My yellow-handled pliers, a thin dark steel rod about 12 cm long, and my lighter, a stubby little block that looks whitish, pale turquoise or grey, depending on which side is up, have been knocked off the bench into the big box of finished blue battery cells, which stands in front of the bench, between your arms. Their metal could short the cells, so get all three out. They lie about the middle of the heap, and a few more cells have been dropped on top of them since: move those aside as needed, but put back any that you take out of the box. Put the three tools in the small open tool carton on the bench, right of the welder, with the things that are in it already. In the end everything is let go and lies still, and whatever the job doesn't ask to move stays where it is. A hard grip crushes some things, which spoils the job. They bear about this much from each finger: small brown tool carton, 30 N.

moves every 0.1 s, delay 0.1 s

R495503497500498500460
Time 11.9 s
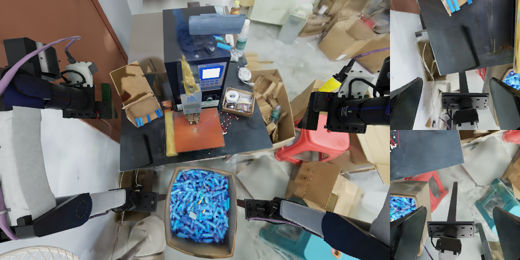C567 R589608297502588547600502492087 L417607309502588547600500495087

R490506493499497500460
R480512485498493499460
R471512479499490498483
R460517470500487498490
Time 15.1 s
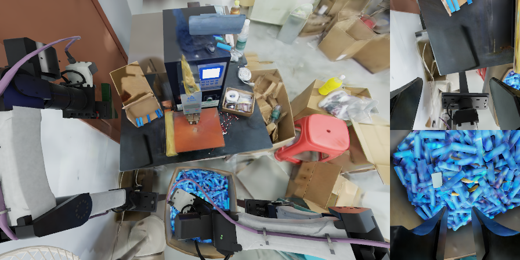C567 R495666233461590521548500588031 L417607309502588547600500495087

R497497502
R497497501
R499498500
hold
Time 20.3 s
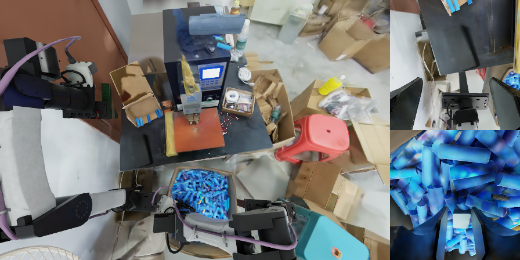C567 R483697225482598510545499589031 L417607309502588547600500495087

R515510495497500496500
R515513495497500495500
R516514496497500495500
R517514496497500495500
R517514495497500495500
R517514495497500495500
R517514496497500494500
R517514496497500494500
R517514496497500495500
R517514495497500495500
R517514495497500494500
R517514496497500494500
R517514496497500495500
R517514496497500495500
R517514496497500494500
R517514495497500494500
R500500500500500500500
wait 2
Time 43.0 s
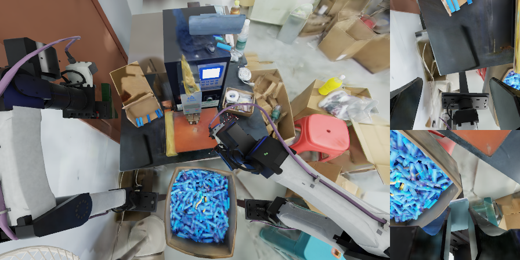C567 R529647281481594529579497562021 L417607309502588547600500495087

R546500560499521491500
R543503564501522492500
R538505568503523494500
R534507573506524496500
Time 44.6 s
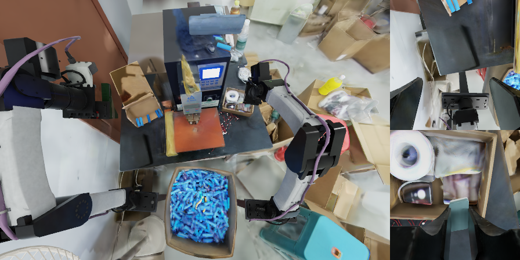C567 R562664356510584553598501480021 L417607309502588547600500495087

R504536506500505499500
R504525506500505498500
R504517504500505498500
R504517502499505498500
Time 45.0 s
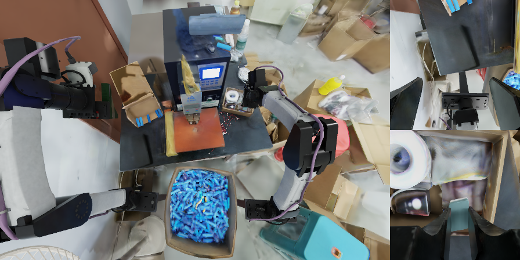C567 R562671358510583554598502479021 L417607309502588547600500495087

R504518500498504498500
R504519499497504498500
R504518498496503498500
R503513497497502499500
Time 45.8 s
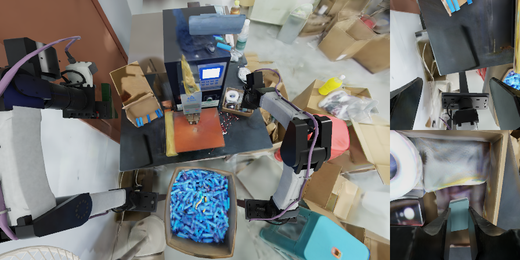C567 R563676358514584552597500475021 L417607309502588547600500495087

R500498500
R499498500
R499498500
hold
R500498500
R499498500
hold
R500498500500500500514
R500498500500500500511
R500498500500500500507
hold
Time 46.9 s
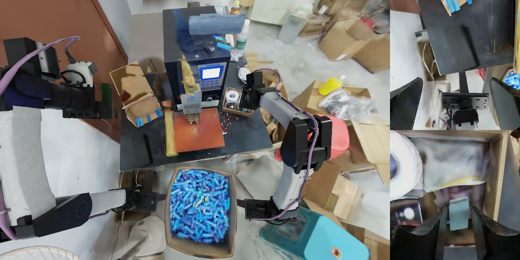C567 R563676358514584552597499475032 L417607309502588547600500495087

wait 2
R500487500
R499475500
R499456498
R498441497
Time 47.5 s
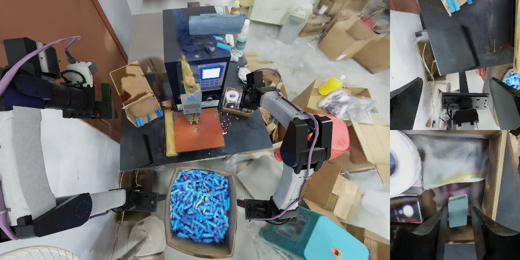C567 R563674357514585551597499475031 L417607309502588547600500495087

R494439483500501503500
R491442469499502504500
R485455448496503507500
R480468434493504509500
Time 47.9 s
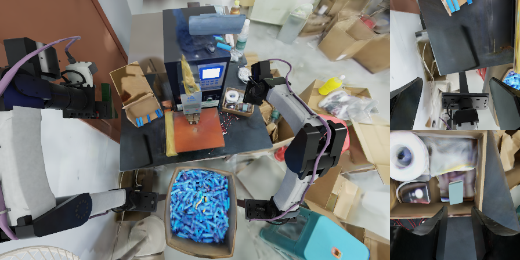C567 R563659354514585551596500473031 L417607309502588547600500495087

R474480420490504511500
R470486416488504512500
R470487415488505513500
R470487415488506513500
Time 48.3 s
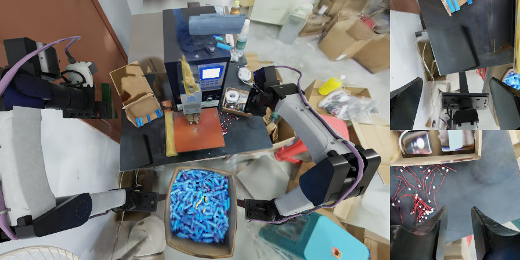C567 R557651332509589545595506469031 L417607309502588547600500495087

R467490415488506512500
R465493415488507511500
R461499416487508510500
R460503417486509508500
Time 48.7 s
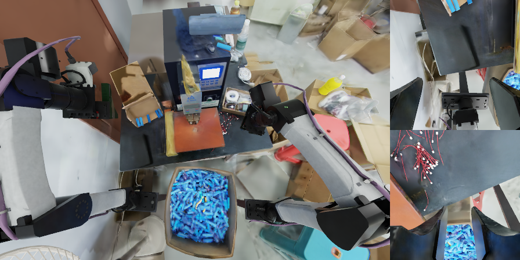C567 R547646308502593538593512465031 L417607309502588547600500495087

R457508421486511506500
R456512423486512504500
R454517428486514502500
R454519432487515500500
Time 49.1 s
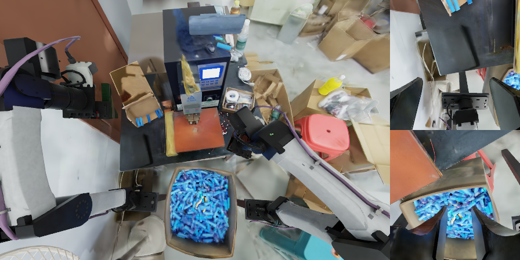C567 R530648285497596528591515461031 L417607309502588547600500495087

R454522438489517498500
R454528443489518495500
R454534446489518492500
R453533450491518492500
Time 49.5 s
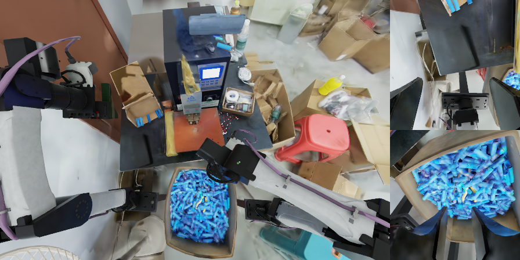C567 R512654264498598518588511453031 L417607309502588547600500495087

R457535458493516494500
R461539464495515496500
R473545475496512498500
R479547483496509500500
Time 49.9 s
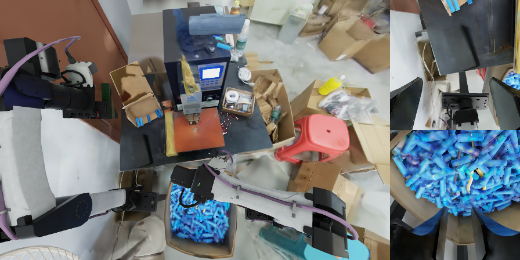C567 R499667251507599512583501444031 L417607309502588547600500495087

R489543490497507501500
R497540492497504499500
R499528492497502499500
R500517492497501499500
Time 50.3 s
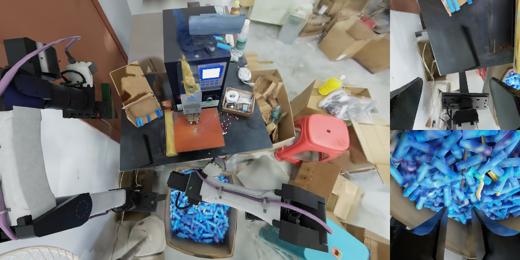C567 R494678250507599511579501438031 L417607309502588547600500495087

R502510491497500499500
R505509491497500497500
R507508490496500496500
R508508490496500496500
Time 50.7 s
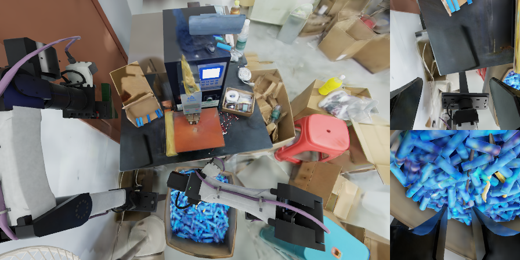C567 R493680250505599512578504438031 L417607309502588547600500495087

R508508491497500496500
R507506494498500497500
R504503497
R503501499
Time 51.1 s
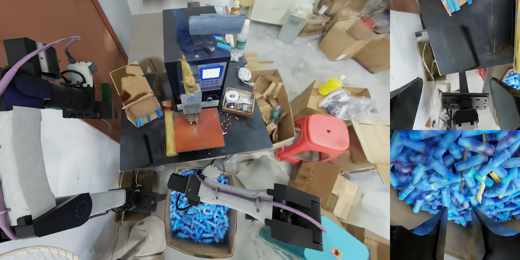C567 R494681248507599510578501438031 L417607309502588547600500495087

R502500500
R502500500
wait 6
R503514500500500499491
R504525501500500499491
R503531501500500500494
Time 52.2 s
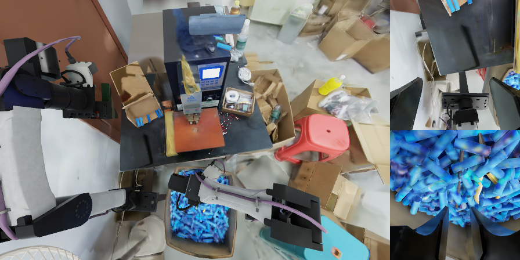C567 R496683247509599509578498438025 L417607309502588547600500495087

R495521503500500503500
R487515505501500506500
R485513505502500507500
R488516504501499505500
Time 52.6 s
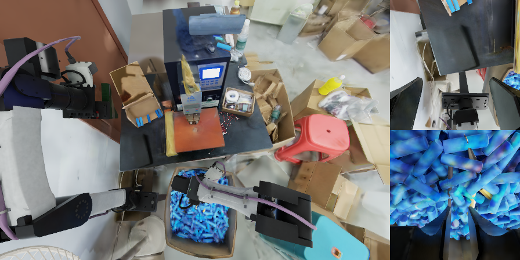C567 R498691247512599508578495438022 L417607309502588547600500495087

R490515504501500504500
R489512504501500505500
R490510504501499505500
R490509504501499505500
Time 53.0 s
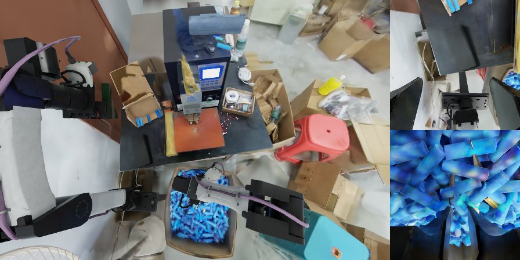C567 R498695247512599508578496438022 L417607309502588547600500495087

R490510504501499504500
R492510503501499504500
R493508503501499503500
R494505503501499503500
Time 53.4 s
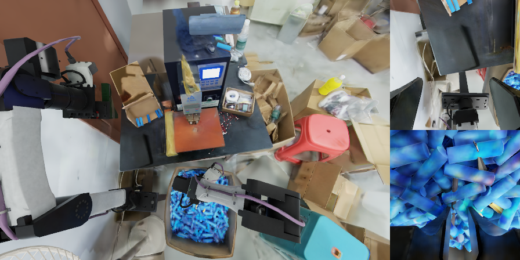C567 R497698247511599508578496438022 L417607309502588547600500495087

R494504503501499503500
R494504503501499503500
R494504502501499503500
R494505502501500503500
R494504502501500503500
R494504502501500503500
R494504502500500503500
R494504502500500503500
R494504502501499503500
R494504502501499503500
R494504502501499503500
R494504502501500503478
R494503502501500503478
R499503501500500501491
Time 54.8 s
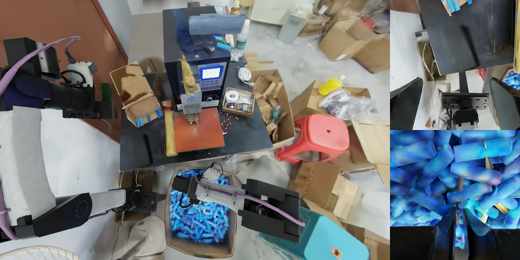C567 R496698248508599509578499438008 L417607309502588547600500495087

R502502500500500500495
R501502500500499500495
R501502499500499500495
R501502500
R502502500
R501502500
R501502499
R501502499
R502502500
R502502500
R501502500
R501502499
R501496499
R501491500
R501479500
R501468500
R501455500
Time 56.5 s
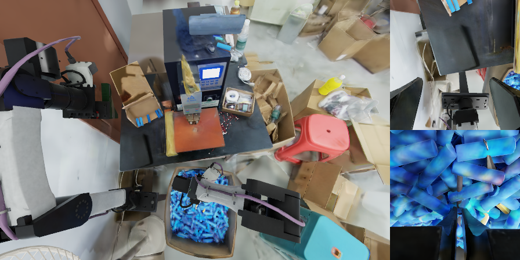C567 R496698247508599509578499438006 L417607309502588547600500495087

R498444501
R496442501
R496447501
R500461500
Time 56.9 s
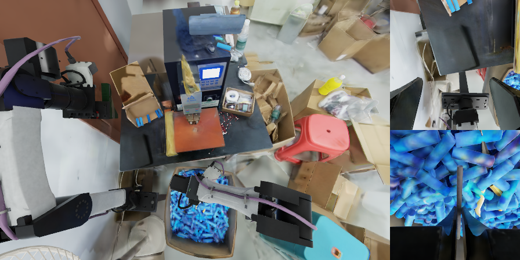C567 R495688247508599509578499438006 L417607309502588547600500495087

R501471500
R500476500
R497476501
R495476501500499503495
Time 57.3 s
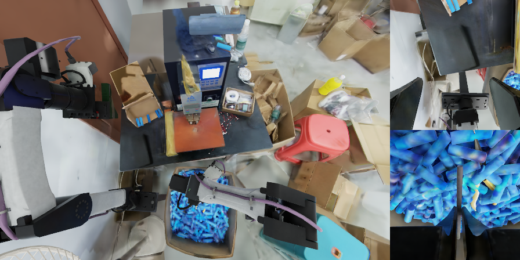C567 R497686247511599508578497438006 L417607309502588547600500495087

R494476502501500503495
R495479502501499503495
R498487501
R501495500
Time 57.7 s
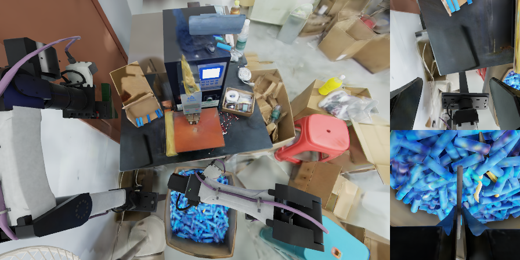C567 R495680247508599509578500438006 L417607309502588547600500495087

hold
hold
R499501501
R499502501
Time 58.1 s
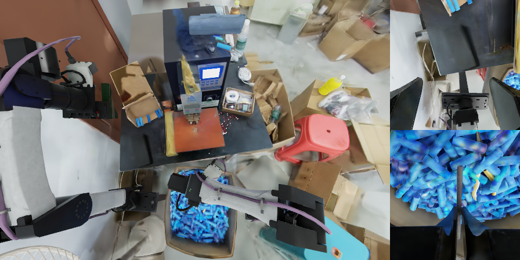C567 R496679247508599509579499438006 L417607309502588547600500495087

R499502500
R499502500
R499502500
R499502501
R499502500
R499502500
R503492504500501501495
R508482508501502501495
R518466517502504502495
R528451524504505503495
R542444534505506504495
R553445540507507503495
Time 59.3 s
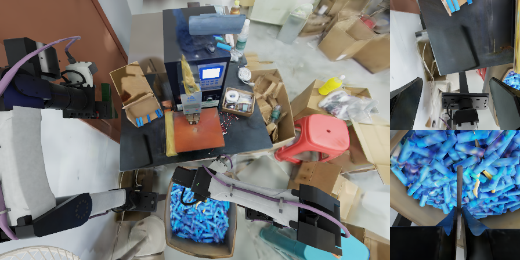C567 R499670253504599510576503435006 L417607309502588547600500495087

R564455546508507502495
R570465547508507500495
R572475548507506499495
R571481548506505499495
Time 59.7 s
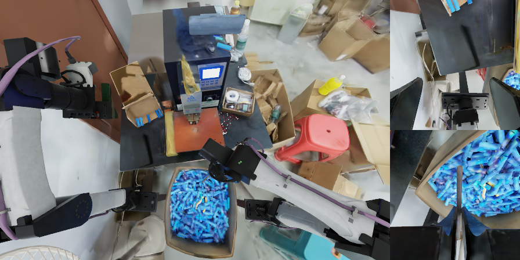C567 R516652270496598519565517426006 L417607309502588547600500495087

R564487552506505499495
R556490556505504499495
R543493563505503500495
R532493573507502502495
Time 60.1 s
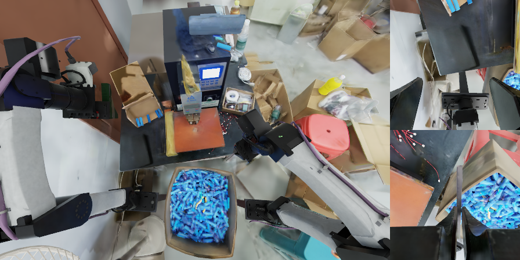C567 R538648288500597524554520418006 L417607309502588547600500495087

R523500581507503501495
R518504585508504501495
R512507590509505500495
R511509592510506499495
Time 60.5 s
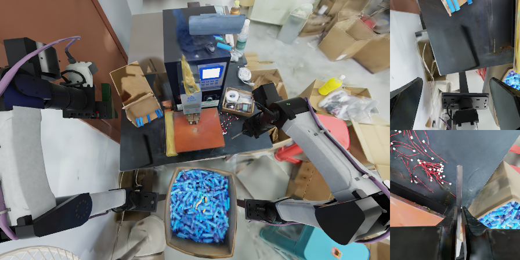C567 R548648312503597526547521414006 L417607309502588547600500495087

R510511593510507498495
R511512592510508498495
R514513589509509497495
R517514585509510496495
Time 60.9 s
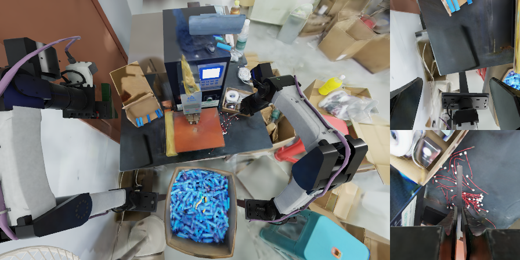C567 R550652339505595531541526413006 L417607309502588547600500495087

R516524569505510495495
R515534553501510495495
R513546530496508495495
R511554516493507496495
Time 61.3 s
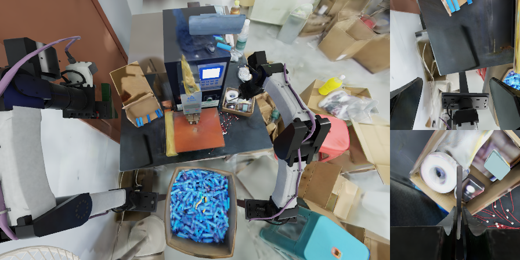C567 R552659362509593537537531413006 L417607309502588547600500495087

R511550506493506496495
R510541506495506497495
R509524507499505498495
R509513508501505498495
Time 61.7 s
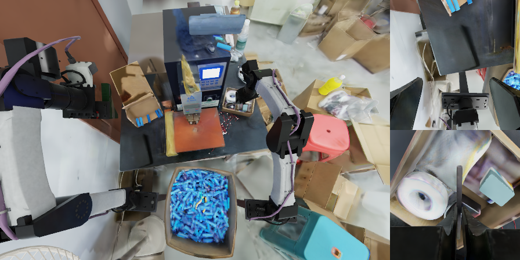C567 R553673362511595528536522409006 L417607309502588547600500495087

R508507509502505498495
R508507508502504498495
R508507508502504498495
R508508508502504498495
R507508507502504498495
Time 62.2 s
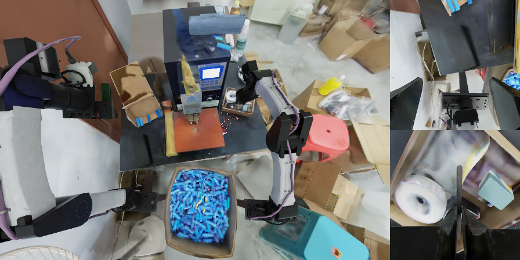C567 R553674363512595527535522409006 L417607309502588547600500495087

R505507505501503499495
R502503504
R500501502
hold
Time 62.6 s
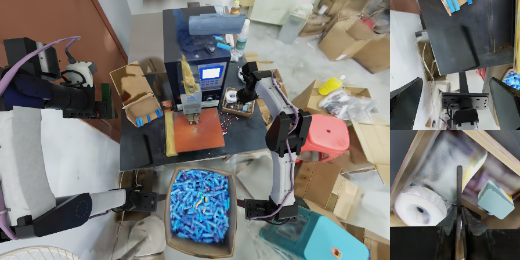C567 R555676364514595527532522408006 L417607309502588547600500495087

hold
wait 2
R499499500500499500514
R499499500500499500511
R500500500500499500509
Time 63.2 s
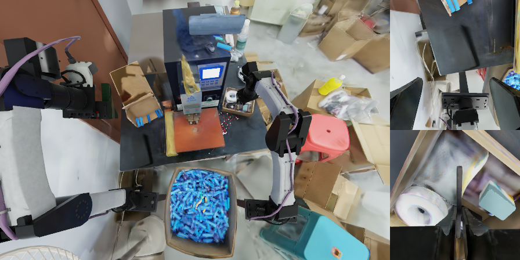C567 R555676364514595528532522408012 L417607309502588547600500495087

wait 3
R500488499502499500500
R500476499504499500500
R499458496506497500500
R499441494508495500500
R497432480507486498500
R494431467506478496500
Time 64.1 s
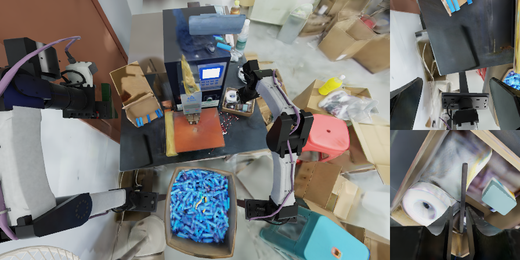C567 R555671365514594531534525409017 L417607309502588547600500495087

R492446449500468493500
R488462440496461491500
R485475435494457490500
R481480433493454490500
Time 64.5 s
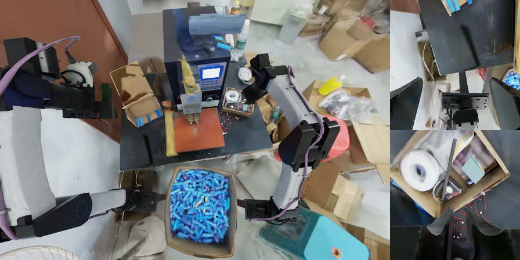C567 R556657352513593534557521421017 L417607309502588547600500495087

R480478434495452491500
R482475436497452492500
R484475436498452492500
R484477436498452492500
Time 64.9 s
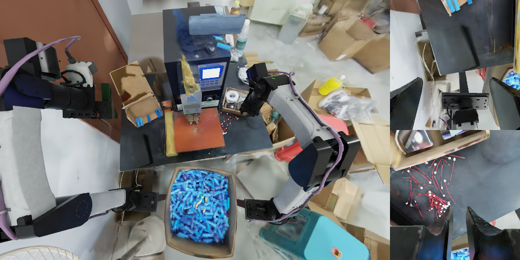C567 R552654332508595530587508452017 L417607309502588547600500495087

R483481437497452493500
R483485436496452493500
R483489435495452493500
R483492434494452493500
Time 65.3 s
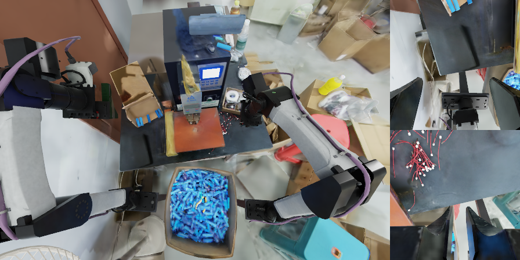C567 R547649316503595532600499494017 L417607309502588547600500495087

R482494433493452493500
R482497433492453493500
R481501434492453494500
R481503435492454495500
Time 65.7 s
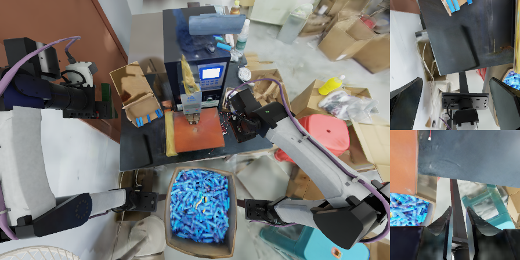C567 R540648299497596527591491540017 L417607309502588547600500495087

R480506436491454496500
R479507438491454497500
R477510439491455498500
R477512441491455499500
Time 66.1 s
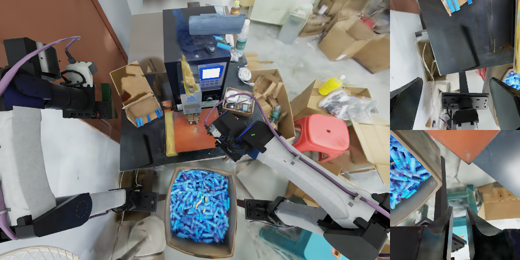C567 R531651283492598519563490577017 L417607309502588547600500495087

R476514442491455500500
R474516445491455502500
R471517448491456504500
R468519450491456506500
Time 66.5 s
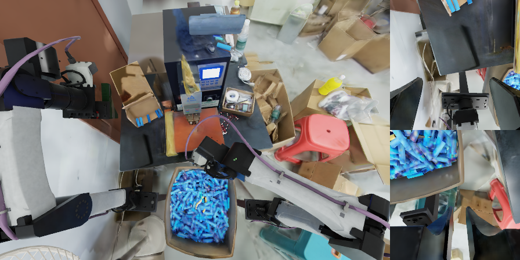C567 R522655267489599507523495597017 L417607309502588547600500495087

R467522450491456507500
R466525450491455507500
R466526449491455509500
R465526450492455510500
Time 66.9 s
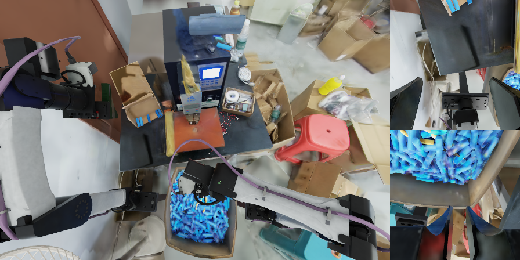C567 R510662254484599496479501598017 L417607309502588547600500495087

R468535452492457511500
R469544454493459512500
R477551463493468510500
R482552471494476510500
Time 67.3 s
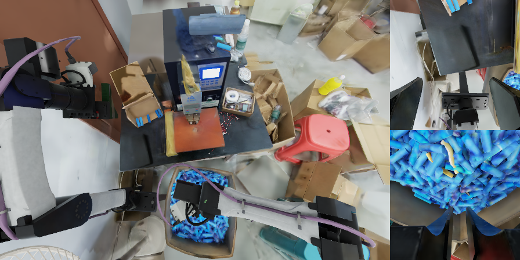C567 R500674242481597484442502582017 L417607309502588547600500495087

R487543481495485509500
R490535486496490508500
R492519488496493506500
R495509488496495505500
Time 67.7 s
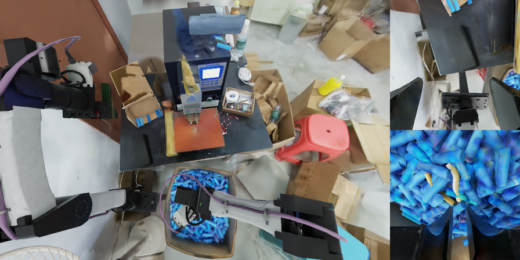C567 R498688239480596480432501574017 L417607309502588547600500495087

R499503487496495503500
R503502487496495502500
R506502486495496500500
R508502487495496499500
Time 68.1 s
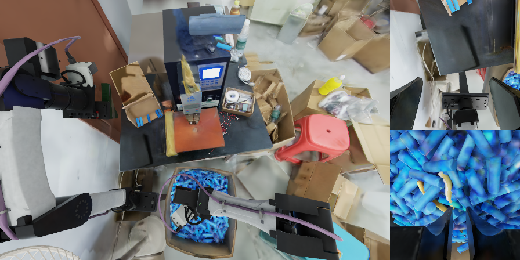C567 R495689239476595480431498573017 L417607309502588547600500495087

R507501488496496499500
R504499492497498500500
R502498496
R500497499
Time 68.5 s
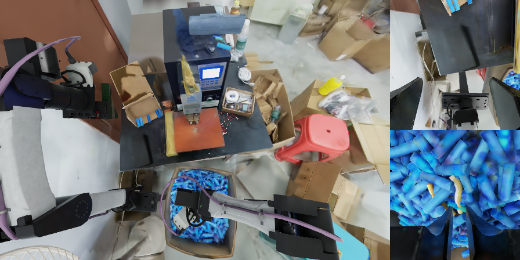C567 R497690236478595476429502571017 L417607309502588547600500495087

R499497501
R498497501
R498497501
R499497502
R499497501
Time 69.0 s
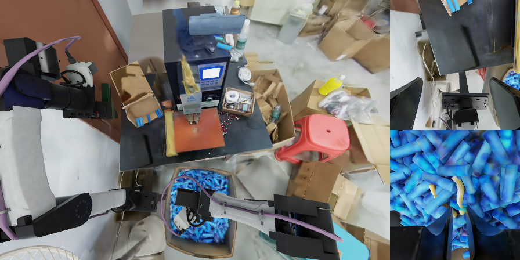C567 R497690235478594475429502570017 L417607309502588547600500495087

hold
hold
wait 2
R500509501501501500507
R500515502501502500507
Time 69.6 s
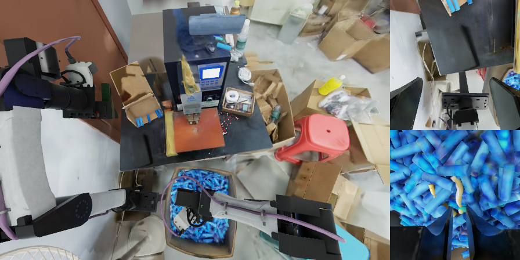C567 R497689235477594475429501570018 L417607309502588547600500495087

R501520502501503499500
R500519502501503499500
R500521502500503498500
R502520501500503497500
